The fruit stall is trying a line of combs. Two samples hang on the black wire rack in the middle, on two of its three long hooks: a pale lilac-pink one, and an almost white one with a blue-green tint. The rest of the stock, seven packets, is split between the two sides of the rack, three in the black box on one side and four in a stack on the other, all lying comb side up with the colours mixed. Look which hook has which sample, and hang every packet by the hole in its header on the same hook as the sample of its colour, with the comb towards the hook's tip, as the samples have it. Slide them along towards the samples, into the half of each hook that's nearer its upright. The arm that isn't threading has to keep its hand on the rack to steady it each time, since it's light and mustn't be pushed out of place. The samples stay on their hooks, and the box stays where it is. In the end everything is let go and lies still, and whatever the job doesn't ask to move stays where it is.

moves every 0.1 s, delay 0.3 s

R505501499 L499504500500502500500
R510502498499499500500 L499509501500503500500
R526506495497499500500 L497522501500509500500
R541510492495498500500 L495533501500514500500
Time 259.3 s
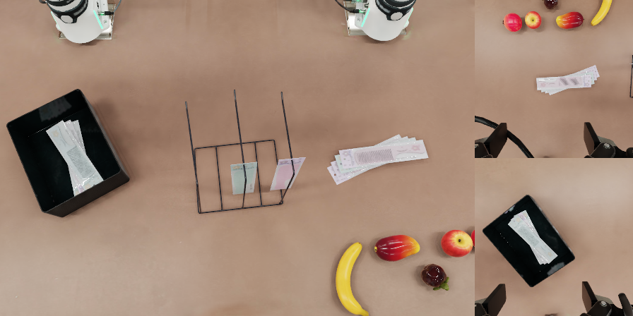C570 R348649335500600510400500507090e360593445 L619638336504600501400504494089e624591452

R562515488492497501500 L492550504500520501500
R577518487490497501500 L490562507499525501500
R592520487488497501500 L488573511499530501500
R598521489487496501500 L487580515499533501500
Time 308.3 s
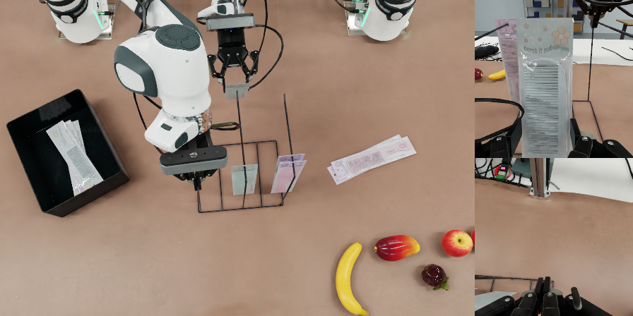C570 R475694303499590456402491484006e394615418 L497713374509536407401499490061e582609436

R500503502 L497501502
R500503502
R500503502 L501498500
R500503502 L502498500
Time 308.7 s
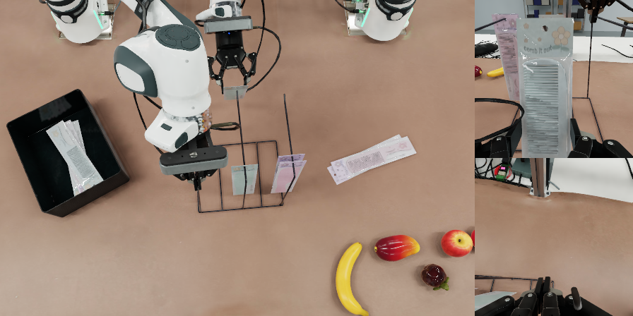C570 R475694303499590456402491484006e394615418 L496715374509537408401500490061e580610435

R500503502 L502498500
R500503502 L502499500
R500503502 L502498500
R500503502 L502498500
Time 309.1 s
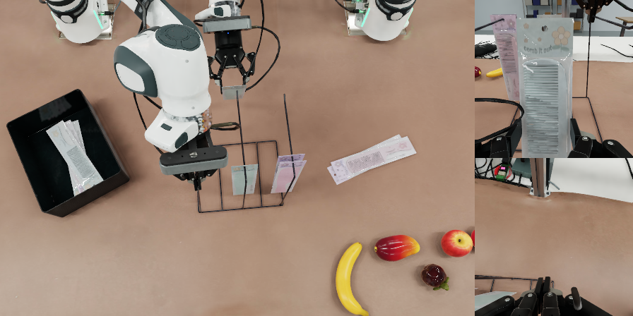C570 R475694303499590456402491484006e394615418 L496715374509537408400500490061e580610435

R500503502 L502498500
R500503502 L502498500
R500503502 L504496499
R500503502 L505495497
R500503502 L505495496
R500503502 L506496496
R500503502 L506498497
R500503502 L506500498
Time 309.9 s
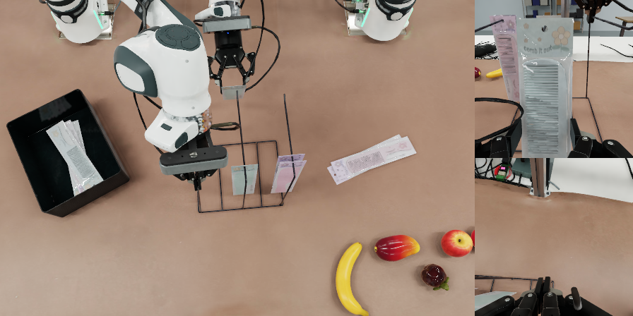C570 R475694303499590456402491484006e394615418 L495714374509537408400500490061e580610435

R500503502 L505500498
R500503502 L505500498
R500503502 L505500499
R500503502 L505500499
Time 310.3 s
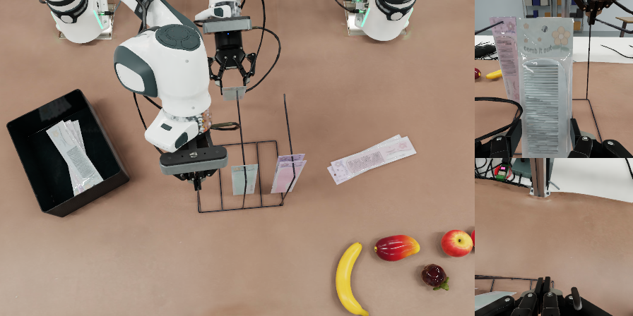C570 R475694303499590456402491484006e394615418 L496714373509537408400500490061e581610435

R500503502 L504500500
R500503502 L504500500
R500503502 L504500500
R500503502 L504499501
R500503502 L503499501
R500503502 L503499502
R500503502 L502500502
R500503502 L501500502
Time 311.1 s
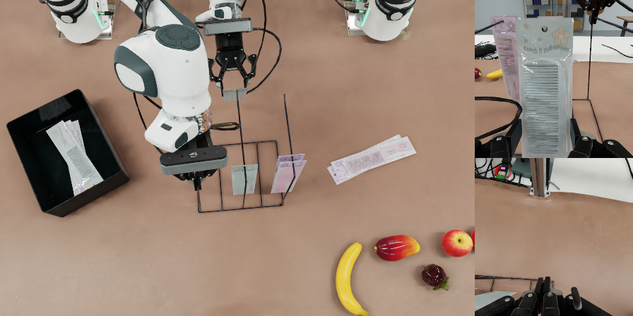C570 R475694303499590456402491484006e394615418 L496714372509538408401500490061e581610435

R500503502
R500503502
R500503502
R500503502
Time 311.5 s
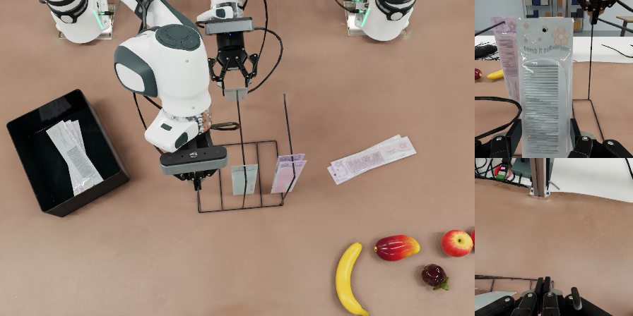C570 R475694303499590456402491484006e394615418 L497714372509537408400501490061e581609436

R500503502
R500503502
R500503502 L500501499
R500503502
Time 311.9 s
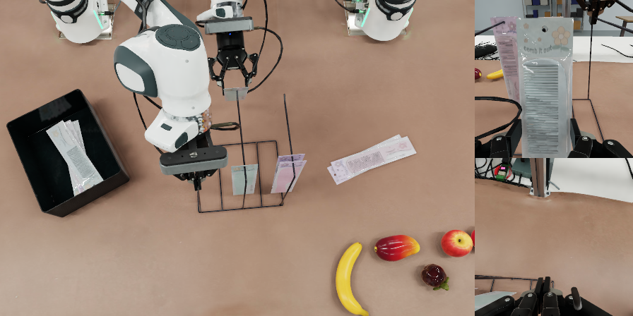C570 R475694303499590456402491484006e394615418 L497714372509538408400501490061e582609435

R500503502 L500501498
R500503502 L500501497
R500503502 L500502497
R500503502 L500502496
R500503502 L500503496
R500503502 L499503496
R500503502 L499503496
R500503502 L498504496
R500503502 L498504496
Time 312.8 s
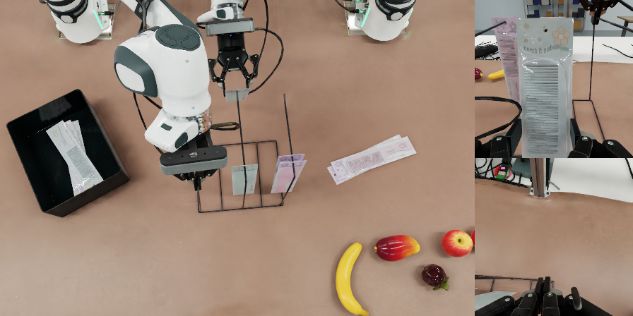C570 R475694303499590456402491484006e394615418 L498714371510538408401501490061e582609435

R500503502 L498503496
R500503502 L498503496
R500503502 L498503496
R500503502 L498503496
R500503502 L498503496
R500503502 L498503496
R500503502 L498503496
R500503502 L498503496
R500503502 L498503497
R500503502 L498502499
R500503502 L498501501
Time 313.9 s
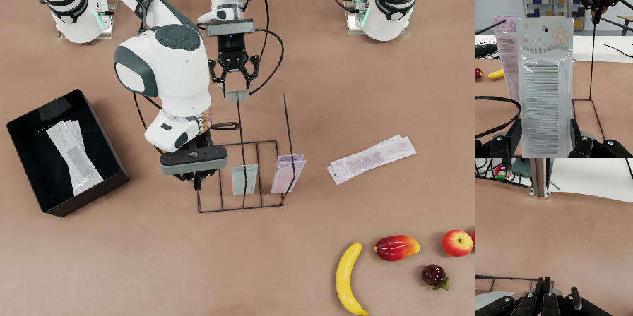C570 R475694303499590456402491484006e394615418 L498714370510538408401501490061e582609435

R500503502 L497500502
R500503502 L497499502
R500503502 L498499502
R500503502 L498499502
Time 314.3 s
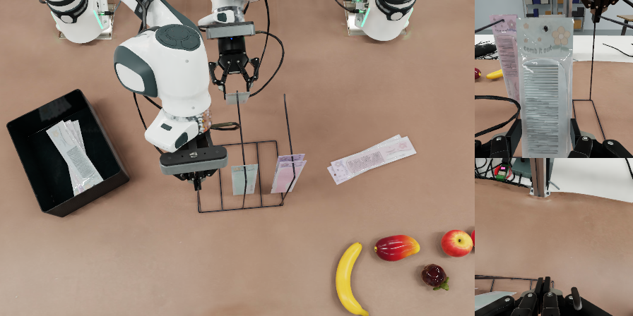C570 R475694303499590456402491484006e394615418 L498715369509538408400501490061e582609435

R500503502 L498499502
R500503502 L498499502
R500503502 L498499501
R500503502
R500503502
R500503502
R500503502
R500503502
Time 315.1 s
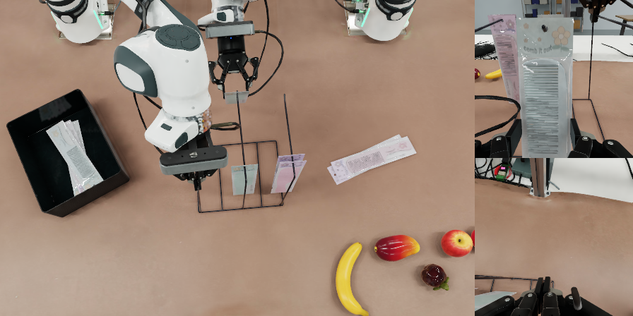C570 R475694303499590456402491484006e394615418 L497715370509538408400501491061e582609435

R500503502
R500503502
R500503502
R500503502
R500503502
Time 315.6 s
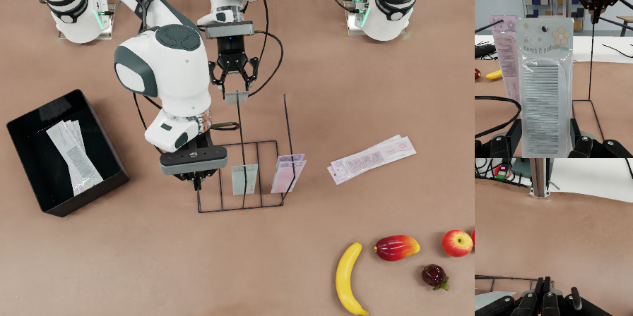C570 R475694303499590456402491484006e394615418 L497715370509538408400501490061e581610434

R500503502
R500503502 L500500499
R500503502 L500501497
R500503502 L500502494
R500503502 L501504491499500500490
R500503502 L501506487
R500503502 L502508482498499500490
R500503502 L503509479497499500490
R500503502 L503508476495499500490
R500503502 L503506474494500499490
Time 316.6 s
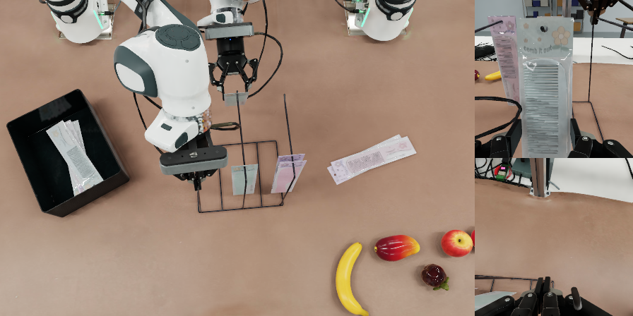C570 R475694303499590456402491484006e394615418 L497715368509536407400500490061e581610434

R500503502 L503504473493500499490
R500503502 L503502473492500499490
R500503502 L503501474492499499490
R500503502 L502501475491499499490
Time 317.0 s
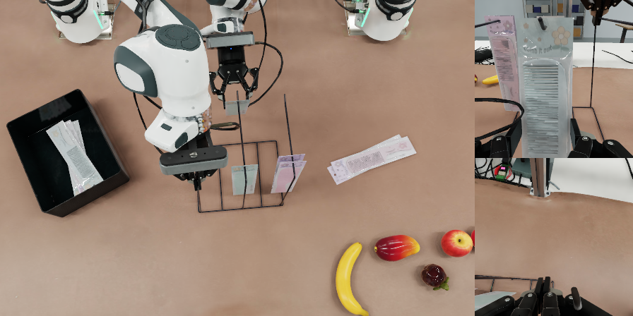C570 R475694303499590456402491484006e394615418 L498717363509532406400500490061e579613431

R500503502 L502501476491500499490
R500503502 L501501476491500499490
R500503502 L502501475491500498490
R500503502 L502501475491500498490
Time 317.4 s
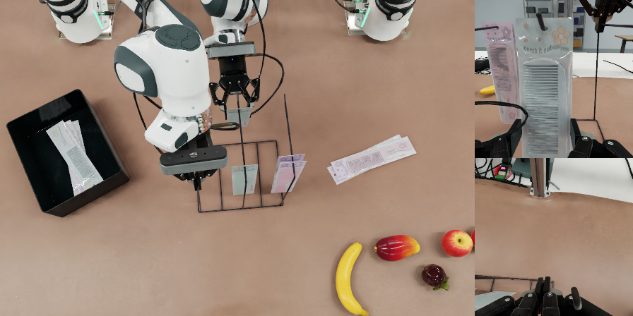C570 R475694303499590456402491484006e394615418 L499718355510524403401500490061e577617428

R500503502 L502501475491500499490
R500503502 L502501475491500499490
R500503502 L502501475492500499490
R500503502 L502500475492499499490
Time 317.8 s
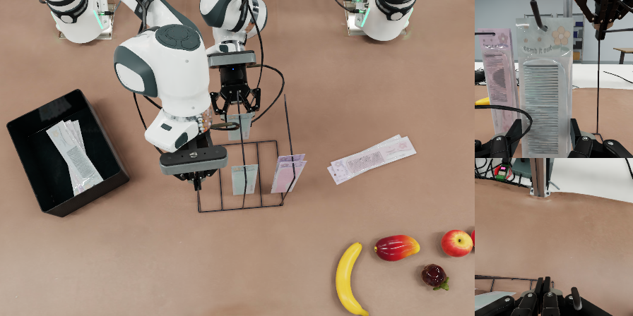C570 R475694303499590456402491484006e394615418 L499718349510515402400500490061e574621426

R500503502 L502500475493499499490
R500503502 L502500475494500499490
R500503502 L502500475495500499490
R500503502 L503500474496500499490
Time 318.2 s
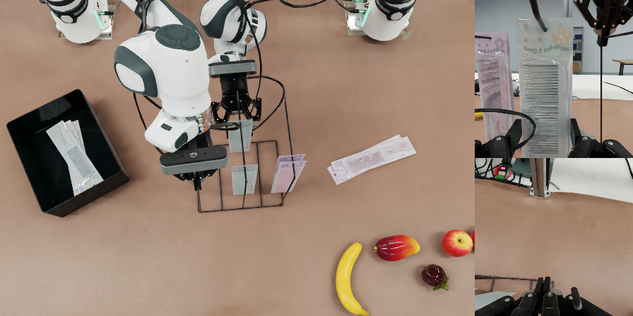C570 R475694303499590456402491484006e394615418 L500719342510507401401500490061e572625424

R500503502 L504500474497500499490
R500503502 L504501474
R500503502 L503501474
R500503502 L503501473
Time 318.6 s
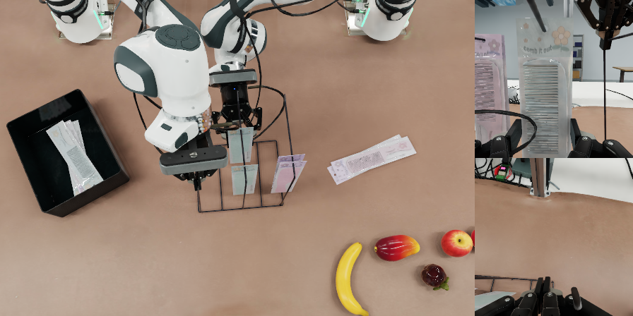C570 R475694303499590456402491484006e394615418 L500719335510501401401499490061e571628422

R500503502 L503501471
R500503502 L503501469e508505486
R500503502 L504501468e509505485
R500503502 L504501468
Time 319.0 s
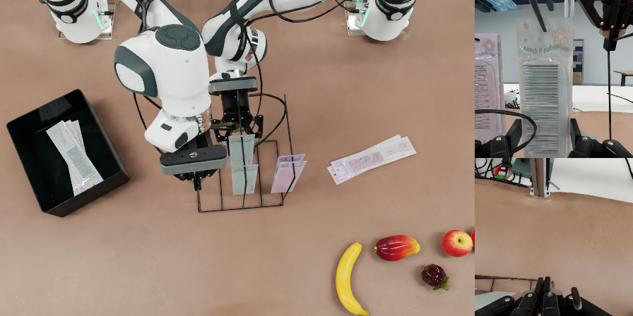C570 R475694303499590456402491484006e394615418 L501719330510498401401499490061e571630421

R500503502 L504500471503500499490
R500503502 L502500474503500498490
R500503502 L502500479503500498490
R500503502 L502500482503500497490
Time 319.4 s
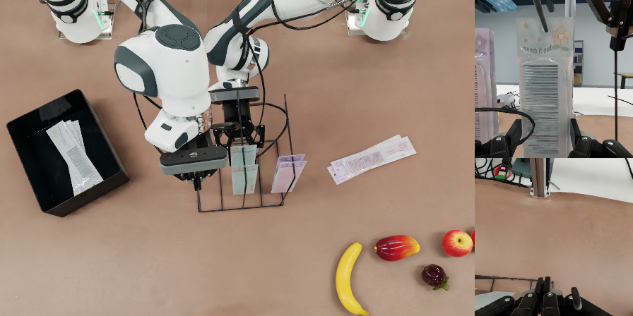C570 R475694303499590456402491484006e394615418 L502719322510498401401498490061e572632418

R500503502 L502500486503500497490
R500503502 L502500489503500497490
R500503502 L501500491503500497490
R500503502 L501500492503501497490
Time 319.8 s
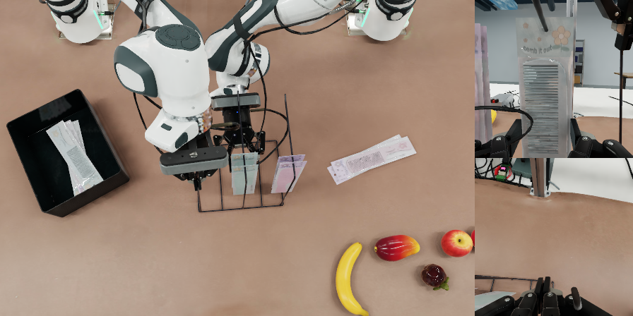C570 R475694303499590456402491484006e394615418 L502719318511498401401498489061e572633416

R500503502 L501500492503501497490
R500503502 L501500492503501497490
R500503502 L502500493502500498490
R500503502 L502500496
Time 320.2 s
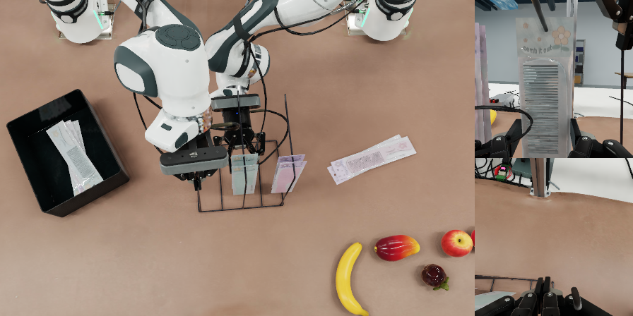C570 R475694303499590456402491484006e394615418 L502719318511499401401498489061e573633416

R500503502
R500503502 L499500502
R500503502 L499499503
R500503502 L499499503
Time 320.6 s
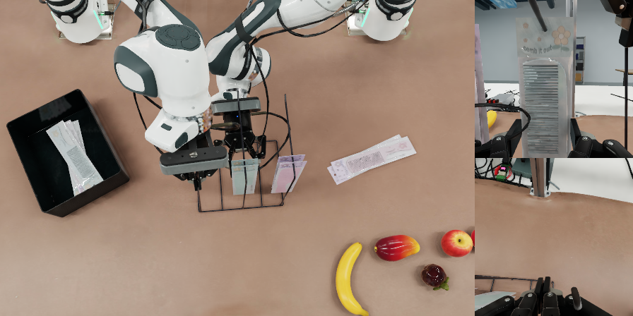C570 R475694303499590456402491484006e394615418 L502719315511500401401500489061e573633415

R500503502 L499499503
R500503502 L500499502
R500503502
R500503502
R500503502
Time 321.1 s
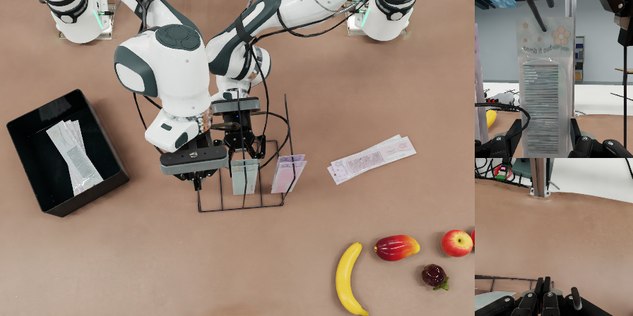C570 R475694303499590456402491484006e394615418 L502719316511500401401500489061e573633415

R500503502
R500503502 L501499501500500500529
R500503502 L501499501500500500529
R500503502 L501499502500500500529
R500503502 L501499503500500500518
R500503502 L501499508500500499507
